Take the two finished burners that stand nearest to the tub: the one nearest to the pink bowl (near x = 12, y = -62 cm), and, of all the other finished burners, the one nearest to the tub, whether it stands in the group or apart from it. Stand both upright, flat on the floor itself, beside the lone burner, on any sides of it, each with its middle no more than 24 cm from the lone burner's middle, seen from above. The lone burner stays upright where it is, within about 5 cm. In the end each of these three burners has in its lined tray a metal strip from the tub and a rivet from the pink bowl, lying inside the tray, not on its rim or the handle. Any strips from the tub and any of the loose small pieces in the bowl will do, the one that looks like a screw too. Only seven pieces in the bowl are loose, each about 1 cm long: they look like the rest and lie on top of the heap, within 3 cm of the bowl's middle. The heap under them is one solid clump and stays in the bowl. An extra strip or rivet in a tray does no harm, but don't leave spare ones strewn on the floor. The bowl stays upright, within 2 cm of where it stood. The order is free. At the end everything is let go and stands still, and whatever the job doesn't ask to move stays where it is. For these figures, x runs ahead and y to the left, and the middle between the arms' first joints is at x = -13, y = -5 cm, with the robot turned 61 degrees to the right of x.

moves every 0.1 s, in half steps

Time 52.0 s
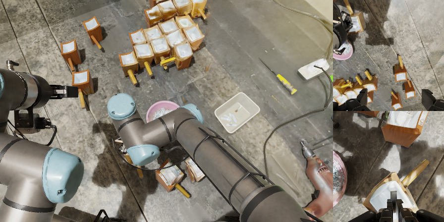C563 R475727328500600500454500411010 L430649339499587550400500498088

R500544502
R500532502
R500522500
R500512500500500500514
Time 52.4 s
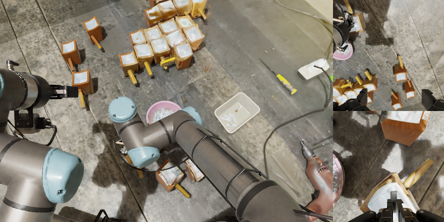C563 R475732328500600500454500411010 L430649339499587550400500498088

R500506500500500500509
R500504500500500500509
R500502502500498500509
R500476502500498500507
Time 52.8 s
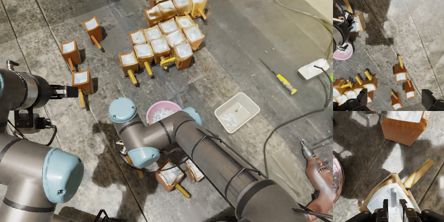C563 R475732328500600500454500411020 L430649339499587550400500498088

R500450502
R500430502
R500416502
R500432500
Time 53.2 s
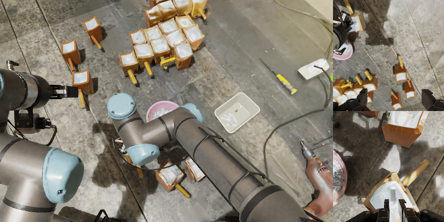C563 R475726328500600500455500411018 L430649339499587550400500498088

R500450500
R500470500500502500506
R500482500500502500506
R500490502500502500506
